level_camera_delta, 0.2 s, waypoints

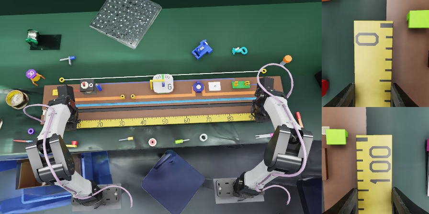R 459 1031 249, 35 93 -7, 4 -9 -100, 34. L -419 1033 209, -34 93 -11, -5 10 99, 34. Camera 1084, 0 96 27, 100 0 0

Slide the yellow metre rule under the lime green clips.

R500506505501500500466 L500506506502500500466
